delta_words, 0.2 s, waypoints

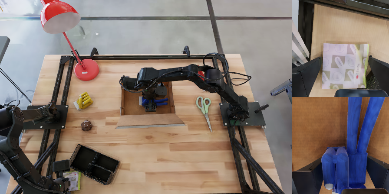R 35 817 338, 13 99 -1, 5 -1 -100, 60. L -335 817 -52, -15 99 6, -17 -9 98, 79. Camera 834, 1 92 40, 100 -1 0

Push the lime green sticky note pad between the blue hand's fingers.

R right 0 close 40 L down 1 tipaway 0 open 1
